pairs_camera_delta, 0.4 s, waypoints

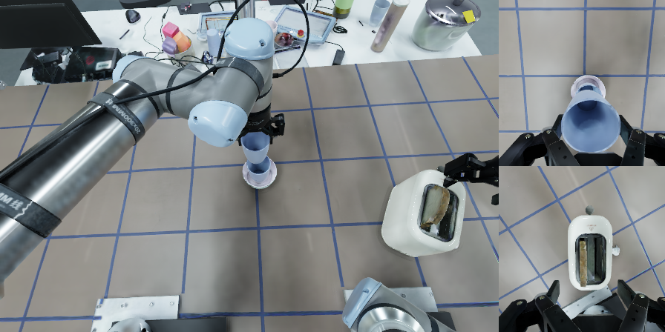R 471 56 500, 10 43 90, 89 37 -28, 87. L 17 -66 634, 5 41 91, 100 -6 -3, 79. Camera 799, -5 -41 -91

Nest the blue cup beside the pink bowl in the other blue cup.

R: position x=+0 y=+0 z=+0 grip=+1 | L: position x=+7 y=+3 z=-2 rotation rx=-0.2 ry=+0.0 rz=+0.0 grip=-41
